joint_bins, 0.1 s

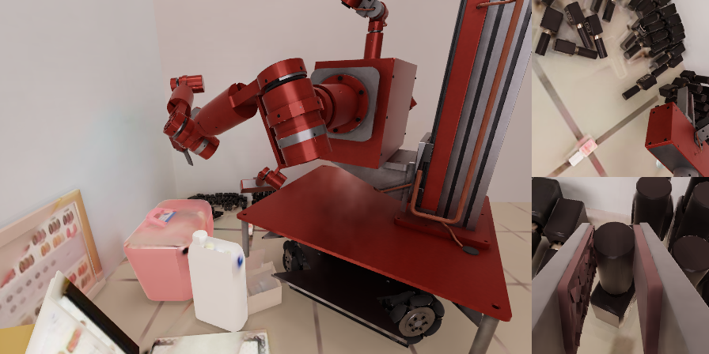R joints -41 114 126 25 49 -69 -44, 554 -208 81, 59 -51 -63, -66 -75 -1, 15. L joints -156 -98 138 -56 -48 79 -55, 611 80 341, 27 -43 -86, 8 -88 46, 94. Camera -204 735 611, 55 -76 -34, -81 -59 0

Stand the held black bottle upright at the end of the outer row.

130 126 127 134 128 127 132 0 128 128 128 128 128 128 128 255
